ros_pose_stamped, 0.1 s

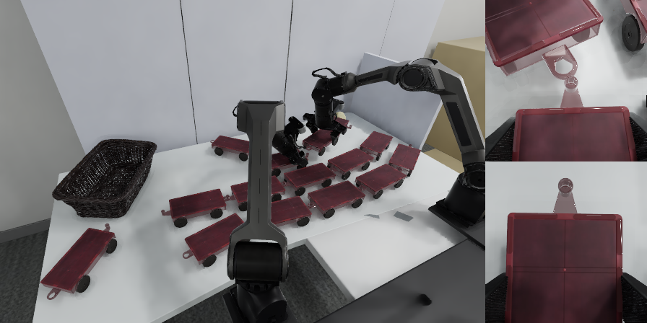R 440 -202 64, 16 -36 -92, -92 -39 -1, 75. L 396 -60 37, -4 -70 -71, -100 7 -1, 75. Camera -229 435 569, 74 -33 -58, -41 -91 0
right_pose: {position: {x: 0.4396, y: -0.2023, z: 0.0639}, orientation: {x: 0.815, y: -0.544, z: 0.170, w: 0.105}}
right_gripper: {position: 0.0746}
left_pose: {position: {x: 0.3956, y: -0.0603, z: 0.0367}, orientation: {x: 0.630, y: -0.678, z: 0.262, w: 0.273}}
left_gripper: {position: 0.0747}

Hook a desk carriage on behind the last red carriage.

right_pose: {position: {x: 0.4370, y: -0.2001, z: 0.0629}, orientation: {x: 0.815, y: -0.545, z: 0.170, w: 0.106}}
right_gripper: {position: 0.0620}
left_pose: {position: {x: 0.3956, y: -0.0603, z: 0.0367}, orientation: {x: 0.630, y: -0.678, z: 0.262, w: 0.274}}
left_gripper: {position: 0.0623}
